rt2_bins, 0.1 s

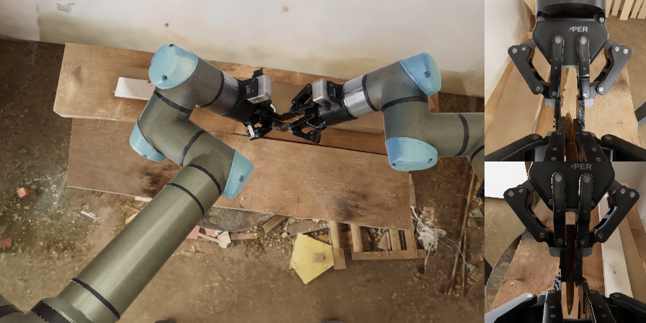R 639 -68 197, 0 70 -71, 100 0 0, 22. L 639 -46 210, 0 -64 -77, -100 0 0, 10. Camera 336 25 973, 26 0 -97, 0 -100 0

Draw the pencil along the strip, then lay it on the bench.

0 128 127 129 128 128 128 180 128 128 128 128 128 128 255
